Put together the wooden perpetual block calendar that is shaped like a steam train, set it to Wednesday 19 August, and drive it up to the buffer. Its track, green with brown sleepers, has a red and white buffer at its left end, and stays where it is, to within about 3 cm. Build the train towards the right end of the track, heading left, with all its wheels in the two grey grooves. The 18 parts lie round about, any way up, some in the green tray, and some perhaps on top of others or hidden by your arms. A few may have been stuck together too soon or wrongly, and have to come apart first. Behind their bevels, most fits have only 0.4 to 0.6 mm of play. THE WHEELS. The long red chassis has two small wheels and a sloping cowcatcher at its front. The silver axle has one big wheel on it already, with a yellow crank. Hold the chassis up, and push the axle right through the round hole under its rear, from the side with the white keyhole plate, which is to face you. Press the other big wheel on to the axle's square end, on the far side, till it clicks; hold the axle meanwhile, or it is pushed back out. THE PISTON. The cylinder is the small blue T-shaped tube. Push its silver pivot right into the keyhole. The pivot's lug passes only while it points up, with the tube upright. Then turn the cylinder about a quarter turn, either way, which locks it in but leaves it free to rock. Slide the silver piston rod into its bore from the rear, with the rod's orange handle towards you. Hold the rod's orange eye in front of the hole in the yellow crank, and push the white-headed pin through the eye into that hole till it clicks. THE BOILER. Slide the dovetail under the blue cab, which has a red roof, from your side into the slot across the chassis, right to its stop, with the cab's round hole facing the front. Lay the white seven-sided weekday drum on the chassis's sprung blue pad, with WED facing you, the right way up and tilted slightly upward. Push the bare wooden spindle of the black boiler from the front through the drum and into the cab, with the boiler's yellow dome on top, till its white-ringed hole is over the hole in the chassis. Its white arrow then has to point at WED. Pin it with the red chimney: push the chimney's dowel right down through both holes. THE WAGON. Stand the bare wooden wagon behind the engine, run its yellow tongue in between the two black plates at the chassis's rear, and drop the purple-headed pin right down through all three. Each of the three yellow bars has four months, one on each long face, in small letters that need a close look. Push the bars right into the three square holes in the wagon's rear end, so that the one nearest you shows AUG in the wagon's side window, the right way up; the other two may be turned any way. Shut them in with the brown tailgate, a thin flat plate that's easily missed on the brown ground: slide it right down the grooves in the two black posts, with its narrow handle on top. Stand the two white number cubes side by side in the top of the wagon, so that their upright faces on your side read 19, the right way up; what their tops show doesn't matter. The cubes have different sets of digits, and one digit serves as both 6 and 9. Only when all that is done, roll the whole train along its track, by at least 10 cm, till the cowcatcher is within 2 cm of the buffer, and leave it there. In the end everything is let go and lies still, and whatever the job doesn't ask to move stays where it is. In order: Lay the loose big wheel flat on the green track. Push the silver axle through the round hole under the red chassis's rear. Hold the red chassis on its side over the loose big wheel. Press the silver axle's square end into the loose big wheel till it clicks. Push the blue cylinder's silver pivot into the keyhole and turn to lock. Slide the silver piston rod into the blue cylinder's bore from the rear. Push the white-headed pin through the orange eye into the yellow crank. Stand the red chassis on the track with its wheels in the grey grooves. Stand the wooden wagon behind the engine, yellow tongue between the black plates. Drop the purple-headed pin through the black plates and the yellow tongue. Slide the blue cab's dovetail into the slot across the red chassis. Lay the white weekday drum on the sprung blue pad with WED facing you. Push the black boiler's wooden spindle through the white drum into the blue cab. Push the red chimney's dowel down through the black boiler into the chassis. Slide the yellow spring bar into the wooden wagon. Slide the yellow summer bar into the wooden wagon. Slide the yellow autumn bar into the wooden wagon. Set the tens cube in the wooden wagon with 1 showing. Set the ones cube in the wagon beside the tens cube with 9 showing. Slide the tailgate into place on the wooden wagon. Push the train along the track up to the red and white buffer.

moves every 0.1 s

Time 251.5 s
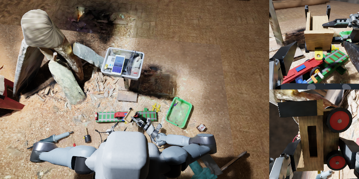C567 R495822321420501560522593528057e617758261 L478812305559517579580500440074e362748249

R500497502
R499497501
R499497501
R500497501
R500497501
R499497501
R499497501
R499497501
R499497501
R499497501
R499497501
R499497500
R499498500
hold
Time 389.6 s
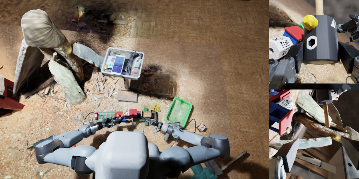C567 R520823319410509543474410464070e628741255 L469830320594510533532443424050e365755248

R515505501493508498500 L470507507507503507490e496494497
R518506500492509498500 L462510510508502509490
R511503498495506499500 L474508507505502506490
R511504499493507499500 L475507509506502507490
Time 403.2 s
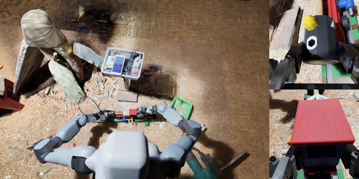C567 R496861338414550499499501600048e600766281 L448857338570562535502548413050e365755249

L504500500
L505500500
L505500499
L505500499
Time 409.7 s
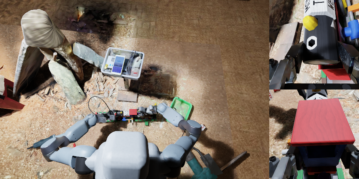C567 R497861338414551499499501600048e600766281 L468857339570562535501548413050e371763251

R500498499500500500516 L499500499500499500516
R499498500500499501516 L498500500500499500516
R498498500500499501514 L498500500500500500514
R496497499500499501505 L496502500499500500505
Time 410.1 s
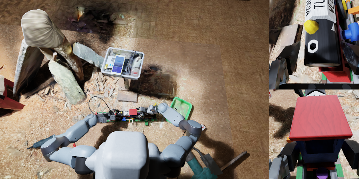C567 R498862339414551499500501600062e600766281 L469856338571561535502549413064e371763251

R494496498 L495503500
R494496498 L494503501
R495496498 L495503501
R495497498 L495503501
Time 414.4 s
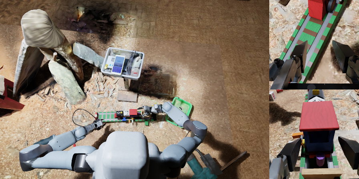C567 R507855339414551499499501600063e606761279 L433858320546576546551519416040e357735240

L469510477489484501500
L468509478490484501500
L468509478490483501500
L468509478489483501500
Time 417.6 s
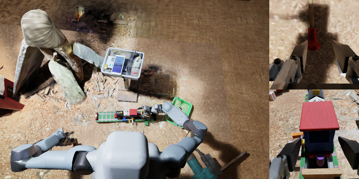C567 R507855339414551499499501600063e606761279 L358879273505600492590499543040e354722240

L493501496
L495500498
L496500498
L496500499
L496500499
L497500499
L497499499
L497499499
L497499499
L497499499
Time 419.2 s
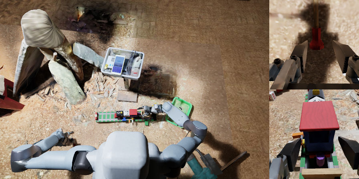C567 R507855339414551499499501600063e606761279 L356879272504600491590500544038e355723240

L497520494502498502487
L499522493502498502491
L499517495
L499514498
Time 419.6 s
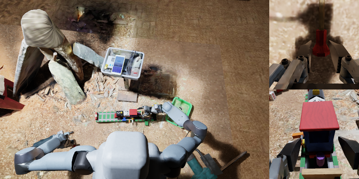C567 R507855339414551499499501600063e606761279 L355887270502600493589502546028e356729237

L500511500
L501509500
L501508500
L501506500
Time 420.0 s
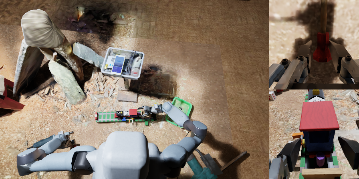C567 R507855339414551499499501600063e606761279 L355890270501600493589502546028e357733235

L502506500
L502507500
L503508500
L502505500
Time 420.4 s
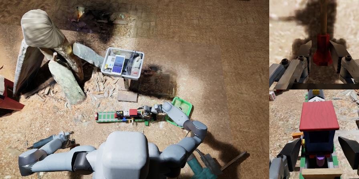C567 R507855339414551499499501600063e606761279 L355892269501600493589502546028e357736235

L501502501e500499503
L501501500501500500472
L501500501501500500472
L502500500500500500483
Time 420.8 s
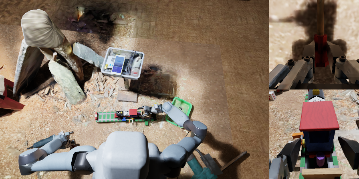C567 R507855339414551499499501600063e606761279 L355893270501600494589502546017e357736235

L503500500500500500483
L503500500500500500483
L503500500
hold
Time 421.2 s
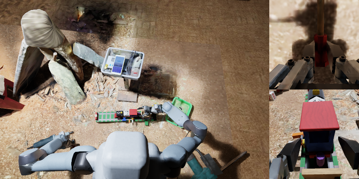C567 R507855339414551499499501600063e607761278 L355893270501600494589502546017e357735236

hold
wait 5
R506498498502499499500 L502488501
R513497497505499499500 L503475501500499499490
R518496497506499499500 L508478504501499498490
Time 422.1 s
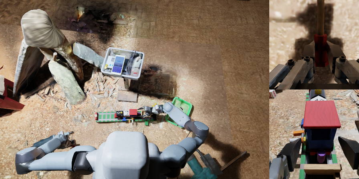C567 R510854338414551500497496600063e609760277 L356887270501600494588502547017e356730237

R517497497506499498500 L513488505501498497490
R523494494509497497488 L518493505501497496490
R531491491513495497488 L516493507501497497490
R535489491516495496491 L517492509501497497490
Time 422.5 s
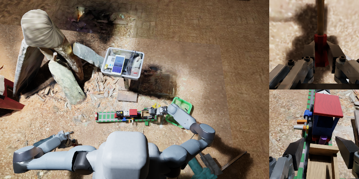C567 R520852335417555504492481598053e616754271 L362884271506600495586497551017e355726238

R533487491517495495500 L519492509501497496490
R527486488517494496500 L521491510502496496490
R524486489517494496500 L524489511502495496490
R519486489518494496500e516484473 L528488511501495495490
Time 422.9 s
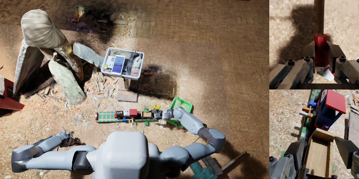C567 R532848331421560511481458589051e624745262 L370880274512599497582492557017e355723240

R517484491518494496500e515484473 L529487513502495494490
R512484492517495496500 L531486514502494494490
R509485493517495496500 L532485514502494494490
R504490495511496498500 L523490510502497496490
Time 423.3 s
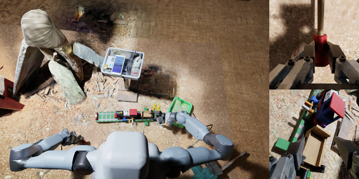C567 R537842328423561519471440574051e629739253 L382875279519598501576484563017e354720241

R503492496508497499500 L523490510502496495490
R504491497511497498500 L529487512502494494490
R505491496512497497500 L533484515502494494490
R502493497507498498500 L524489510501496496490
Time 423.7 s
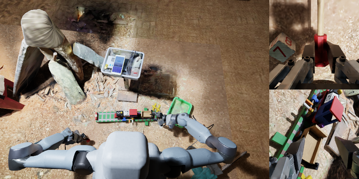C567 R538840326424561524465431564051e630735249 L392870282526596504569478569017e354718242

R501493498507498498500 L523490510502496496490
R503492499511497497500 L527487513502494494490
R503491496512497497500 L534484515502494493490
R502493497507498498500 L523489511502496496490
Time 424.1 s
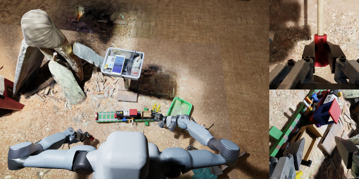C567 R538837324425560529460425553051e632732246 L402866286532594508562472574017e354716243

R501493497507498498500 L524489512502496496490
R502492498511497498500 L528486514502494494490
R502491496512496498500 L534483516503494493490
R502495496507498498500 L523489512502496496490
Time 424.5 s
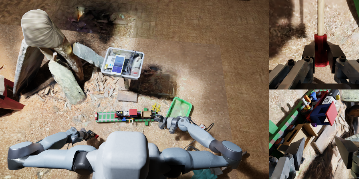C567 R539834323426558534455420540051e632729244 L413861289538592513554467578017e354716243

R501495496507498498500 L523489512502496496490
R501493496510497497500 L528486515503494494490
R502492494511496497500 L535483516503493493490
R501494496507498498500 L525488511502496495490
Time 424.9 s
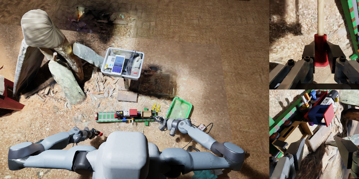C567 R539831322427556538451417527051e633726241 L423857293543589518545462581017e354717242

R501495496507498498500 L525488512502496495490
R500493496510497497500 L528486515502494495490
R500492495511496497500 L535483516503493493490
R499494496507497498500 L525488511502496495490
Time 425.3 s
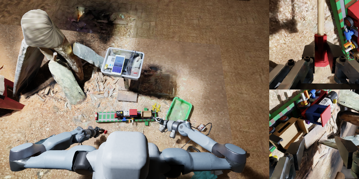C567 R539829320427554542446417514051e634724240 L433852297547585523535458583017e354721241

R500495497507498498500 L524488511502496495490e502514489
R499493496510497498500 L528486515502494495490e503518486
R498492494511497497500 L534484514502493493490
R499495496507498498500 L524488511502496495490
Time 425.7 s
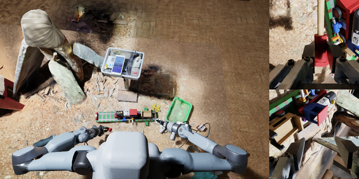C567 R538826319427551546443418501051e634722238 L444848300551581528526454585017e355727236

R497494496508497499500 L523487512502495496490
R496493497511497497500 L527485515502494495490
R495493495511497497500 L536482515503493493490e511535473
R496495496507498498500 L523487512503495495490e511530473
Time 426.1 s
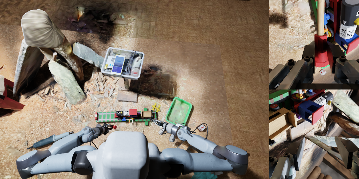C567 R536823318427547549440421487051e634721238 L455843305554577534516451586017e358737231

R495495497507497498500 L523487510502495495490
R493493497510496497500 L526486514502494495490
R491492496511497497500 L534482516503493493490e522540475
R493495496507498499500 L523488511502496495490e521533475
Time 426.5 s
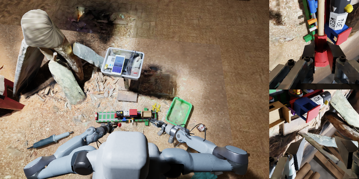C567 R533821316426543552438426474051e634721238 L465839308556572540506448585018e364749222

R491495496507497499500 L522488511502495495490
R487493498510497497500 L525486515502493495490
R484492497511497497500 L534482514502493493490e531538481
R488493497507497499500 L524487510502496495490e528530481
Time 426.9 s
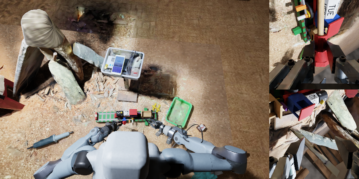C567 R528818316426539554437432462051e634722238 L475835312557568545496447585018e372760216

R487494497507497499500 L522487511502495495490
R483493498510497497500 L525486514502493495490
R478492497511497498500 L532483514502494493490
R484494498507498499500 L523487511502496495490e528523491
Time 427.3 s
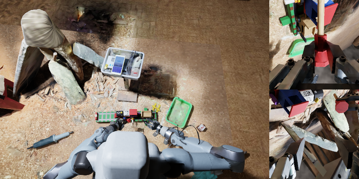C567 R521816315424535555437441450051e633726239 L486830316559563551485446583018e383771212

R486496498506498499500 L518490510502496497490e527520490
R486495499506498498500 L517491509502496496490
R485495499505498499500 L517491507501497496490
R488495499505498499500 L512493507501497498490
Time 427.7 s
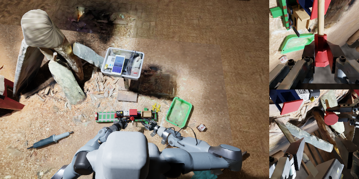C567 R516814314423532556437447444051e633729240 L492827319559559555478446581018e391777210

R491497500504499499500 L510494506501497498490
R493498500503499500500e499507497 L509494505501498498490
R494498499e499507496 L507495505
R495498501502500500500 L507495505501498499490
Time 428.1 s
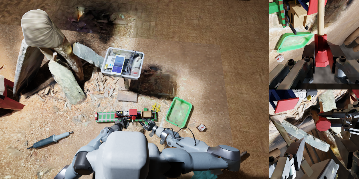C567 R513813314423530556437449441051e632732240 L496825320558558557475446581018e394779210

R495498501503500499500 L507495505e511506497
R494497501503499499500 L507495504501499498490
R496497501 L504496504
R499498501 L501498504
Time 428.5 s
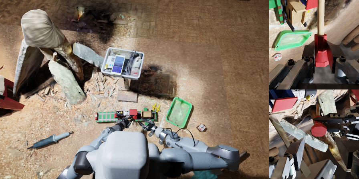C567 R511813313423530556437451439051e632733240 L498824320559557558473446580018e397781209

R500498502 L500500503
R501499502 L499500502
R501499502 L499500502
R501499502 L499500502
R500499502 L499500502
R500499502 L499500502
R501499502 L499500502
R501499502
R501499502
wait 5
R492504505500500501500
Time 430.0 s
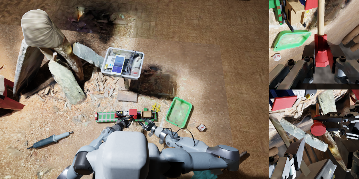C567 R511813314423530556437451439051e632733240 L498824321559557558473446580018e397781209

R486508509500500503500
R484508510500499503500
R492505506
R493502506
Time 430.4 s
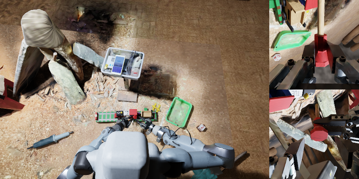C567 R506815317421527555439450439051e630740243 L498824321559557558473446580018e397781209

R492503505
R491503506
R493503505
R493502504
